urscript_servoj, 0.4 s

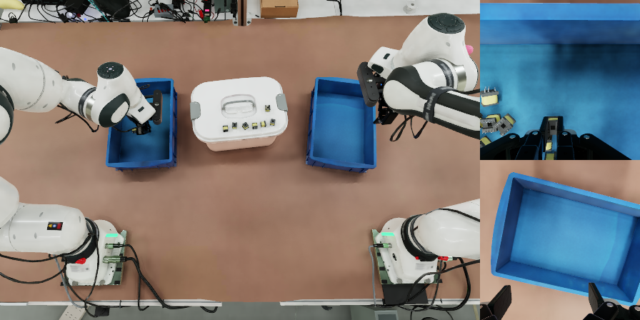R joints 12 -25 7 -150 4 126 -79, 373 -393 240, 1 0 -100, 99 11 1, 90. L joints -2 12 -15 -147 12 158 59, 417 387 34, -2 1 -100, -100 -6 2, 14. Camera -87 23 1040, 35 0 -94, 0 -100 -1
servoj([0.2124, -0.4361, 0.1211, -2.6114, 0.0723, 2.1931, -1.3815]) # right
rq_move(0) # right
servoj([-0.0434, 0.2094, -0.2651, -2.5735, 0.2114, 2.7574, 1.0212]) # left
rq_move(215) # left

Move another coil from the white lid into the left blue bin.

servoj([-0.0394, 0.2199, -0.2643, -2.5749, 0.2087, 2.7850, 1.0273]) # left
rq_move(159) # left
